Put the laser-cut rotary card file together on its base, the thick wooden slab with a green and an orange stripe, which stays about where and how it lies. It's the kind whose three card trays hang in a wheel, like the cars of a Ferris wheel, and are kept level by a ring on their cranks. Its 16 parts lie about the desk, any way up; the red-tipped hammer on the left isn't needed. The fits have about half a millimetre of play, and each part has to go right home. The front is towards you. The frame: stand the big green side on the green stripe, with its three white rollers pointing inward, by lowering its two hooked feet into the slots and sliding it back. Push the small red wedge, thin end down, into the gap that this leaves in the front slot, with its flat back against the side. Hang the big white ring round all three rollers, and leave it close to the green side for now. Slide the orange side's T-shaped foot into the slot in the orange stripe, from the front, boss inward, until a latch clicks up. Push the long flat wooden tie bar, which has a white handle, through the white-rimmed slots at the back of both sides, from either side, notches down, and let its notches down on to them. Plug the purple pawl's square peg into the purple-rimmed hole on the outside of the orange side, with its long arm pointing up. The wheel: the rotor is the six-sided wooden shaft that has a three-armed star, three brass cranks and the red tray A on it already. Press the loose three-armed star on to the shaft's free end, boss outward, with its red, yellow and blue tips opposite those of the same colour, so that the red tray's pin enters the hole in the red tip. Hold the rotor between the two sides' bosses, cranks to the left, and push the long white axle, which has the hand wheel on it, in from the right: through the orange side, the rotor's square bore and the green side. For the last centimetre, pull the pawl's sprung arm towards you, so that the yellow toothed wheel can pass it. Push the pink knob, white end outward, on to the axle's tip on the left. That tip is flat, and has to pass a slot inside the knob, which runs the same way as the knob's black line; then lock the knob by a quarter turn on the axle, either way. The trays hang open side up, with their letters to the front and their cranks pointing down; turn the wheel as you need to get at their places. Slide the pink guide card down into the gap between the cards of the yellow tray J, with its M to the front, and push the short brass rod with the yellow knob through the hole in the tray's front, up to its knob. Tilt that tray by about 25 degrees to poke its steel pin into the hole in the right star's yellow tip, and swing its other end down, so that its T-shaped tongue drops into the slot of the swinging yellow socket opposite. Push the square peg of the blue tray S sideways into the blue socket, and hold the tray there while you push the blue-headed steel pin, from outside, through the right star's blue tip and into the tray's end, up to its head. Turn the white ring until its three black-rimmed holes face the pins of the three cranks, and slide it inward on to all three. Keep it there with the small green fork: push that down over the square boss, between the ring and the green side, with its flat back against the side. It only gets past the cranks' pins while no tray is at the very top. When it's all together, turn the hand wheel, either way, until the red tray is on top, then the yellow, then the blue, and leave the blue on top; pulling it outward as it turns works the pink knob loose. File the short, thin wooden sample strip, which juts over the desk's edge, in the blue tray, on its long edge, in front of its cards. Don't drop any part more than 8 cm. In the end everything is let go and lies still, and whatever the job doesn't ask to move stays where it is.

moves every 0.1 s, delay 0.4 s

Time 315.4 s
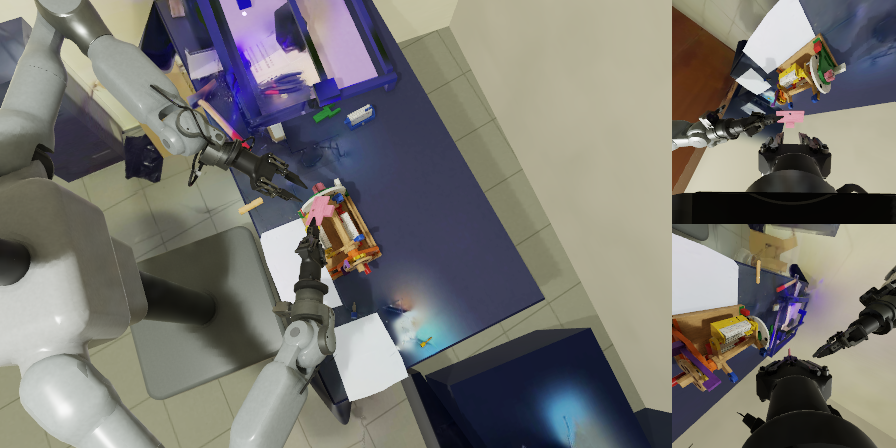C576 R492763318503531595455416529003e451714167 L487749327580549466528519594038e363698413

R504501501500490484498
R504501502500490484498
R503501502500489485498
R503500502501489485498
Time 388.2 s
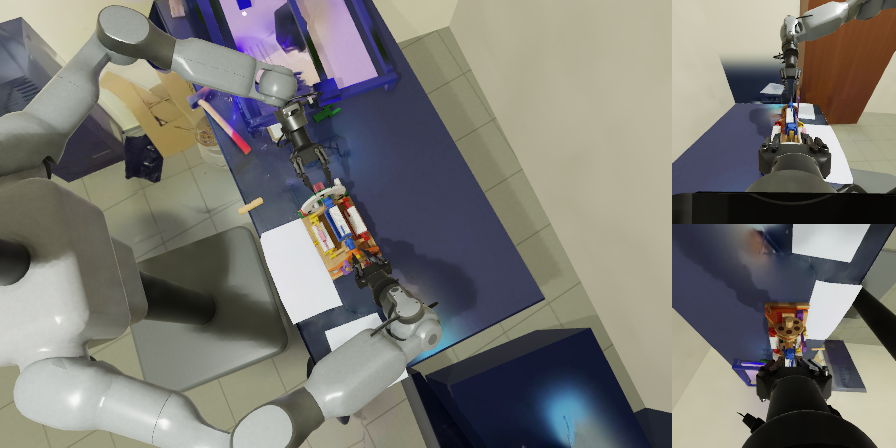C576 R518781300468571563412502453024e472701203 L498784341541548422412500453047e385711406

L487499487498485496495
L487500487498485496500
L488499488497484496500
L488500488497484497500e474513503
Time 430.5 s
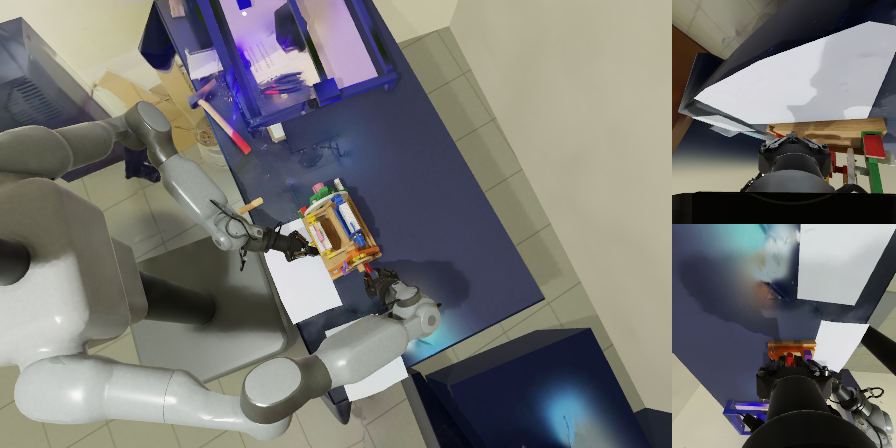C576 R528809292477587544411500454019e475703219 L499830306586549485509515598000e377765379

L497505499
L497505499
L497505499
L497505499
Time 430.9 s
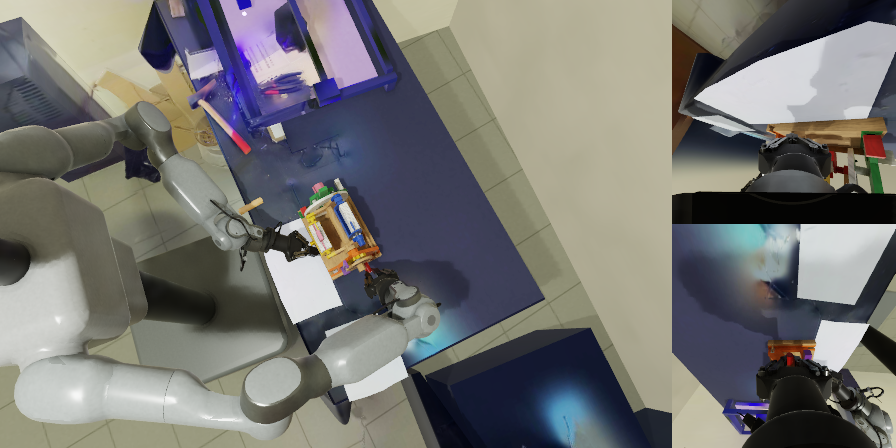C576 R528809292477587544411500454016e475704219 L499830306586549485509515598000e377765379

L497505499
L497505499
L497505499
L497505499
L497505499
L497505499
L497505499
L497505499
L497505499
R499500501 L497505499
R499500502 L497505499
R502497503 L497505499
R506493505 L497505499
R507489506 L497505499
R508486507 L497505499
R507483507 L497505499
R505482506 L497505499
R501483504 L497505499
R499482503 L497505499
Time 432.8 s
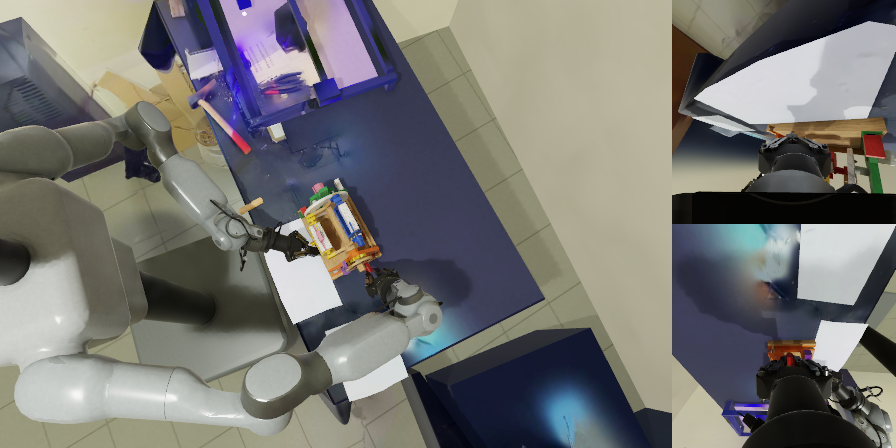C576 R529808292476587543412499453016e475704220 L499830306586549485509515598000e377765379

R496482502 L497505499
R494484501 L497505499
R492486499 L497505499
R491488498 L497505499
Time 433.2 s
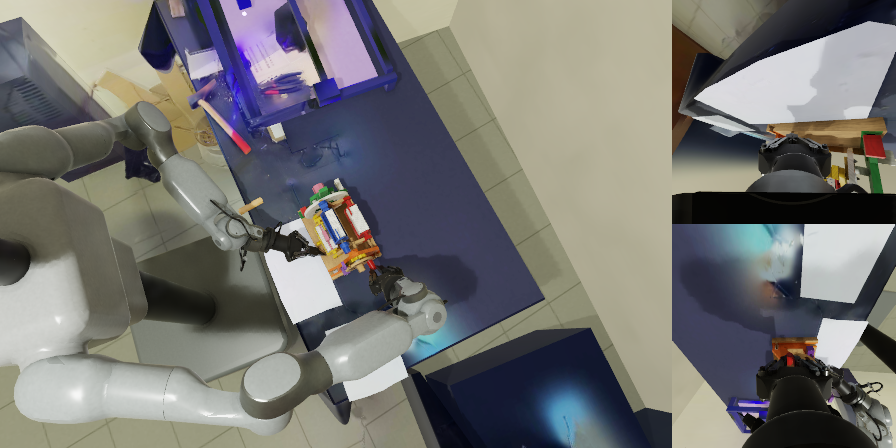C576 R531803293478587543411500454016e475702220 L499830306586549485509515598000e377765379

R490491497 L497505499
R489492497e498486493 L497505499
R490494497e498487495 L497505499
R493497498 L497505499
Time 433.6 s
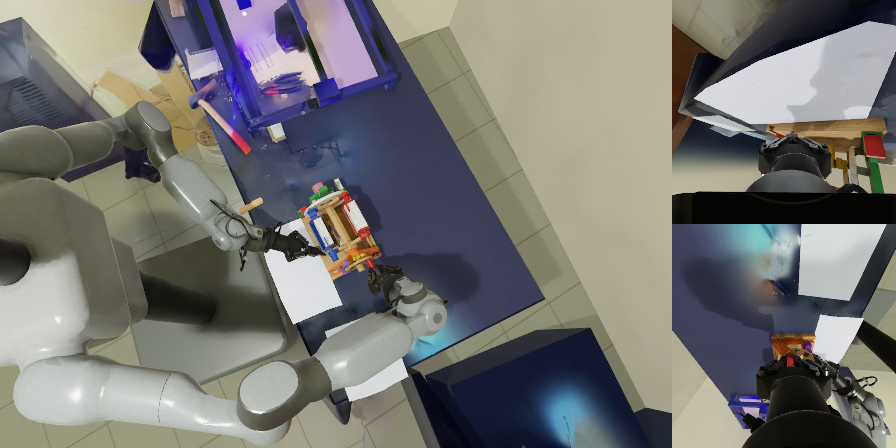C576 R529798293478587544411500454016e475697217 L499830306586549485509515598000e377765379

R493498498 L497505499
R491498498 L497505499
R489498497 L497505499
R489499497 L497505499
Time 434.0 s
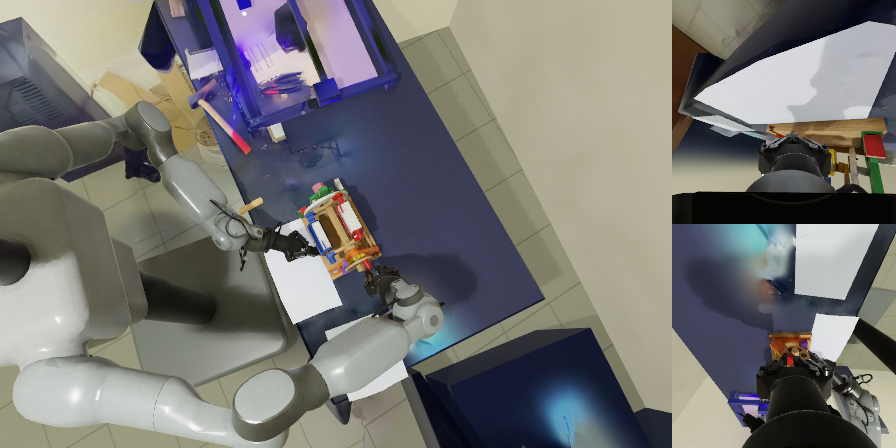C576 R527796291478587544411501454016e474693214 L499830306586549485509515598000e377765379

R492500498 L497505499
R495500499 L497505499
R495501499 L497505499
R495501499 L497505499
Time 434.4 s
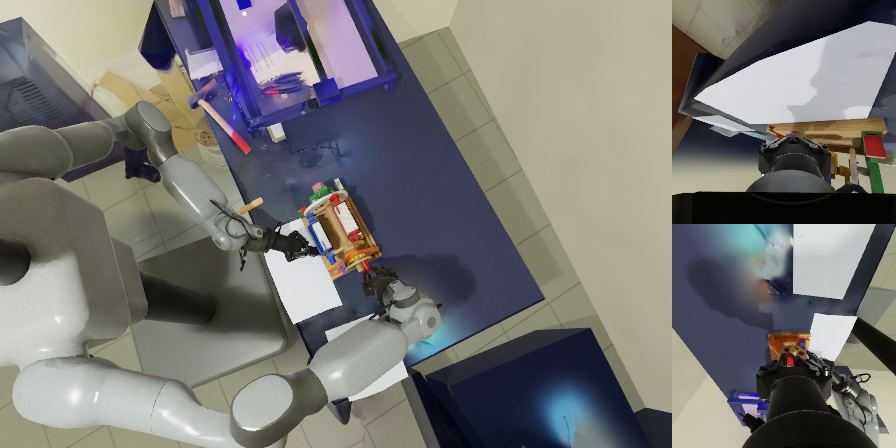C576 R526795291478587544411501454016e474692212 L499830306586549485509515598000e377765379

R496501499 L497505499
R496501500 L497505499
R497501500 L497505499
R498501500 L497505499
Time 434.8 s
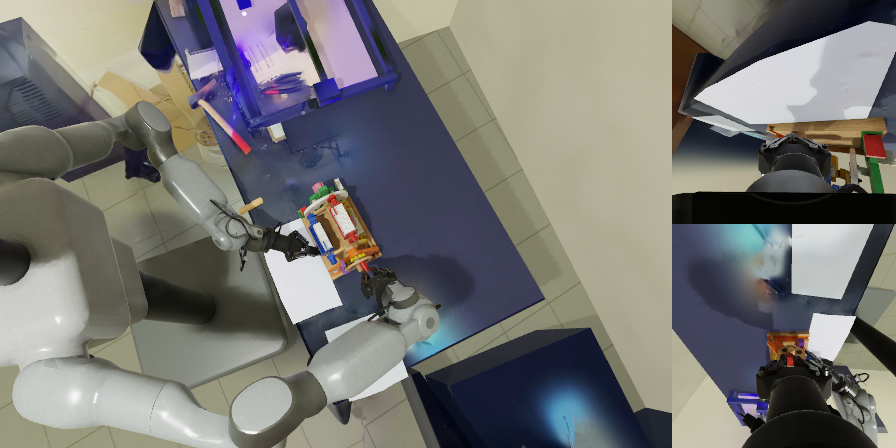C576 R525795291478587544411501454016e474691211 L499830306586549485509515598000e377765379

L497505499
L497505499
L497505499
L497505499
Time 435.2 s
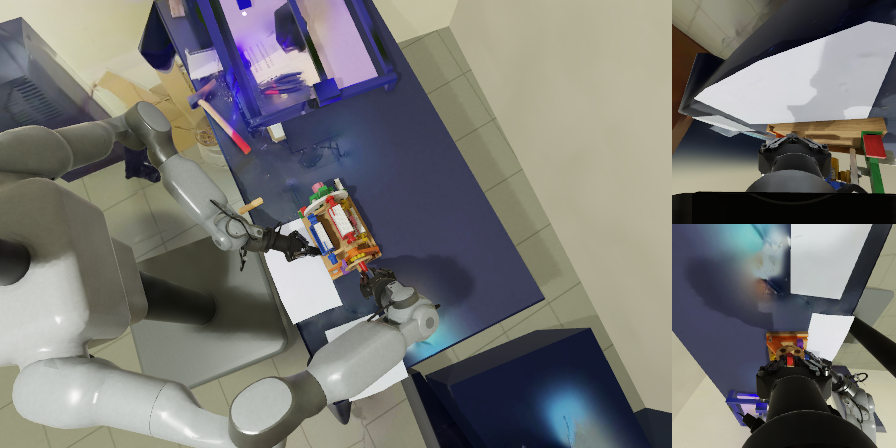C576 R524795290478587544411500454016e474691211 L499830306586549485509515598000e377765379

L497505499
L497505499
L497505499
L497505499
L497505499
R497501499 L497505499
R495501498 L497505499
R493502497 L497505499
R493502497 L497505499
R492503496 L497505499
R492504496 L497505499
